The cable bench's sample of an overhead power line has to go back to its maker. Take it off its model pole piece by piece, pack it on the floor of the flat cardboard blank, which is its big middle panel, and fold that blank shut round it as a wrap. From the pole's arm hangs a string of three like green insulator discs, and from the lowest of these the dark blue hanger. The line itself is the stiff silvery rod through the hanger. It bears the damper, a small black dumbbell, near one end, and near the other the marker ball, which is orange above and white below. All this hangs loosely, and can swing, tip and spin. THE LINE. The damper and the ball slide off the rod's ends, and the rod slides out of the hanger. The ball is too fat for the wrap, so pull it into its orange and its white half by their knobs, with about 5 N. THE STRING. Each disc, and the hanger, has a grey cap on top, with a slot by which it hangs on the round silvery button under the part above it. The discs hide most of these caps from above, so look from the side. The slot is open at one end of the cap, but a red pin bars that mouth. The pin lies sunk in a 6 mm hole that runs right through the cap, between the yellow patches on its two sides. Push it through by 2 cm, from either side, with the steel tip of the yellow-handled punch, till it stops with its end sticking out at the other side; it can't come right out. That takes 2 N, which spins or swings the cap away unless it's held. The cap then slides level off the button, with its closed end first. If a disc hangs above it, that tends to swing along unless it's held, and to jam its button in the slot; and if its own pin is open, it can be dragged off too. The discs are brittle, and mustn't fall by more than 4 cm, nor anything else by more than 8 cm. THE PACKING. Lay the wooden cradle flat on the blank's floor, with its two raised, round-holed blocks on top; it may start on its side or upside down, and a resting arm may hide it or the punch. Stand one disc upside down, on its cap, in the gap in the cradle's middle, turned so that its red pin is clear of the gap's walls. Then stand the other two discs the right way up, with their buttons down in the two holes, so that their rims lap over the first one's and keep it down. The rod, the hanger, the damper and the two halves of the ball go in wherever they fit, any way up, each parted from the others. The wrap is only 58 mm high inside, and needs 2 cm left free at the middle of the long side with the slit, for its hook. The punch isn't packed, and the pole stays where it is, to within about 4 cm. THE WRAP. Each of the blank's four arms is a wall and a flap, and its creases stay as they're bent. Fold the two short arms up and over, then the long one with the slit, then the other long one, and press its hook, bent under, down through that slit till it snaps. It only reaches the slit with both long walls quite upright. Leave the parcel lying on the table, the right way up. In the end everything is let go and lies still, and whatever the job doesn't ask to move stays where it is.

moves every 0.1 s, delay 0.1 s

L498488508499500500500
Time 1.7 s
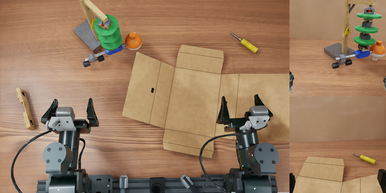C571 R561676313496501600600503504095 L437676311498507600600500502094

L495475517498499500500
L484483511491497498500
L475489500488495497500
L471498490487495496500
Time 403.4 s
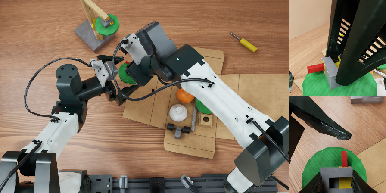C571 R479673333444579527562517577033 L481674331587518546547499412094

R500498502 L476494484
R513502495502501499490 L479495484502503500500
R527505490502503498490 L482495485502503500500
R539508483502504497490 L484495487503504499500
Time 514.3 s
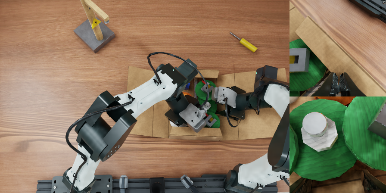C571 R552721316441580512518498598057 L531707293548571449426502433000

R508507497496502495500 L499504494499501502500
R509507497496502495500 L500503492498501501500
R509507497496502495500 L500502491497501501500
R509507497496502495500 L499502492497501501500
R509507497496502495500 L499502492
R509507497496502495500 L500502492
R508507497497502495500 L500502492498501501500
R508507497496502495500 L500502492
R509507497496502495500 L499502492498501501500
R509507497496502495500 L499502493
R509507497496502495500 L499502493
R509507497496502495500 L499502492497501501500
R508507497496502495500 L500502492498501501500
R508507497496502495500 L500502492
R509507497496502495500 L499502492497501501500
R509507497496502495500 L499502493
R509507497496502495500 L499485493
R509507497496502495500 L500467492
R509507497496502495500 L502451494
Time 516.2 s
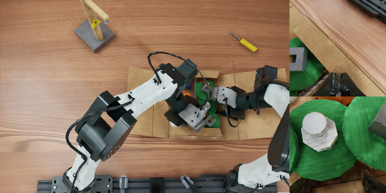C571 R552721316441580512518498598057 L530706292546572448426499433000

R508507497496502495500 L505441497502501497500
R508507497497502495500 L491449495503498494500
R509507497496502495500 L477458493503494492500
R509507497496502495500 L463466489501491492500
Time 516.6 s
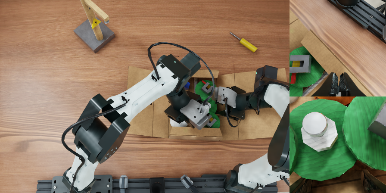C571 R552721316441580512518498598057 L529694291546572448427498432000

R509507497496502495500 L472477490499493494500
R508507497496502495500 L472483491497492494500
R509507497496502495500 L468487492496490493500
R509507497496502495500 L464486494496488493500
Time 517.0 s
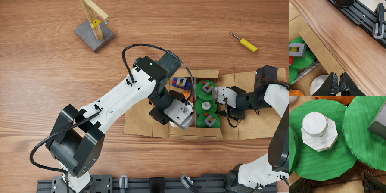C571 R552721316441580512518498598057 L518690291553571454433501425000

R509507497496502495500 L465487499497487491500
R508507497496502495500 L467491503497486490500
R508507497496502495500 L470495503497487490500
R509507497496502495500 L470497504497487490500
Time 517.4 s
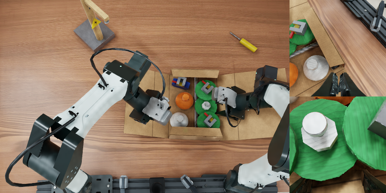C571 R552721316441580512518498598057 L505690295563568462447502415000

R509507497496502495500 L469496504498487489500
R509507497496502495500 L471496504498487490500
R509507497496502495500 L471496505499487489500
R509507497496502495500 L470497506499487489500
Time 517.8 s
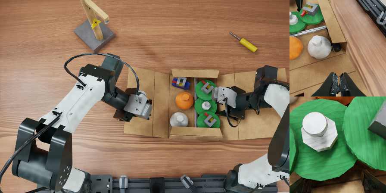C571 R552721316441580512518498598057 L493693299573563472463501407000

R508507497496502495500 L473497506500488489500
R508507497497502495500 L473497507500488489500
R509507497496502495500 L471499507500487489500
R509507497496502495500 L473500507500487490500
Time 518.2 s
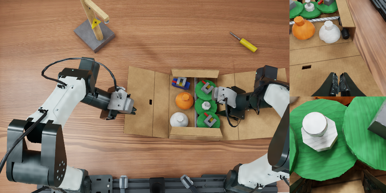C571 R552721316441580512518498598057 L482694304580558485479503402000

R509507497496502495500 L474505508499487490500
R509507497496502495500 L475508512498486490500
R508507497496502495500 L479507511498487490500
R508507497496502495500 L486512515498488490500
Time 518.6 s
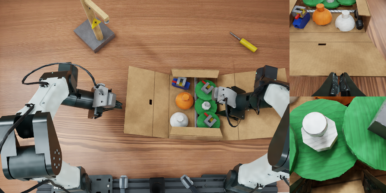C571 R552721316441580512518498598057 L472697309584553497494503400000

R509507497496502495500 L493514518498489490500
R509507497496502495500 L496516518496489490500
R509507497496502495500 L499510510494490491500
R509507497497502495500 L502509503493493492500
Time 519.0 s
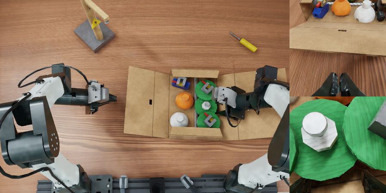C571 R552721316441580512518498598057 L466705319587549510507507401000

R509507497496502495500 L504509499493495493500
R508507497496502495500 L504511497493496493500
R508507497496501495500 L504509495494497494500
R509507497496502495500 L504506495495497494500
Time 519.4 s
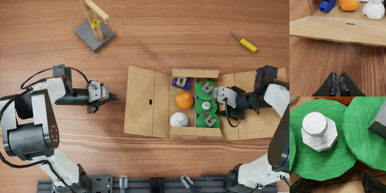C571 R552721316441580512518498598057 L465710321587547512511505401000

R509507497497502495500 L504504495496497495500
R509507497497502495500 L504503495496497495500
R508507497496502495500 L504504494495498494500
R508507497496502495500 L504504494495498494500
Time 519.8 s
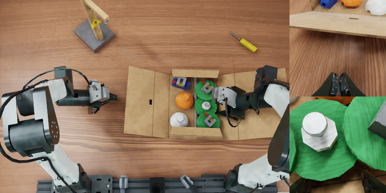C571 R552721316441580512518498598057 L465713322587547513512505401000

R509507497496502495500 L504501495496498495500
R509507497496502495500 L504497495497498495500
R509507497497502495500 L504496494497498495500
R508507497496502495500 L504496493497499495500
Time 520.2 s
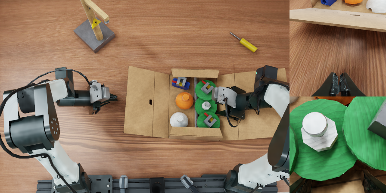C571 R552721316441580512518498598057 L465714322587547513513504401000

R508507497496502495500 L504495493497499495500
R509507497496502495500 L504495494497499495500
R509507497496502495500 L504495494497499495500
R509507497496502495500 L504495494497499495500
R509507497496502495500 L504495494498499495500
R509507497497502495500 L504494494498499495500
R508507497496502495500 L504494494498499495500
R508507497496501495500 L504495494498499496500
R509507497496502495500 L504495494498499496500
R509507497497502495500 L505495494497499496500
R509507497496502495500 L506492491497499494500
R508507497496502495500 L508490488497499492500
R508507497496502495500 L508490489497499492500
R509507497496502495500 L507490492498499493500
